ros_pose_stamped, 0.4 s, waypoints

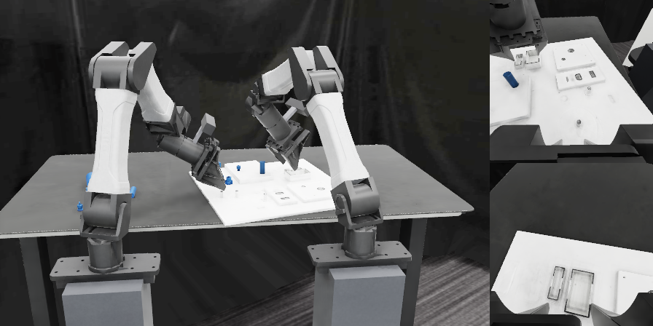R 463 -190 51, 29 -58 -76, -91 -40 -4, 58. L 344 11 41, 3 -87 -50, -100 -1 -4, 30. Camera -843 66 496, 94 -9 -32, -10 -100 0
right_pose: {position: {x: 0.4634, y: -0.1903, z: 0.0508}, orientation: {x: 0.782, y: -0.517, z: 0.302, w: 0.173}}
right_gripper: {position: 0.0584}
left_pose: {position: {x: 0.3438, y: 0.0113, z: 0.0406}, orientation: {x: 0.608, y: -0.618, z: 0.366, w: 0.340}}
left_gripper: {position: 0.0299}

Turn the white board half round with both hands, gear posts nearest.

right_pose: {position: {x: 0.4589, y: -0.1930, z: 0.0533}, orientation: {x: 0.721, y: -0.590, z: 0.301, w: 0.204}}
left_pose: {position: {x: 0.3435, y: 0.0127, z: 0.0467}, orientation: {x: 0.557, y: -0.660, z: 0.356, w: 0.357}}
left_gripper: {position: 0.0294}
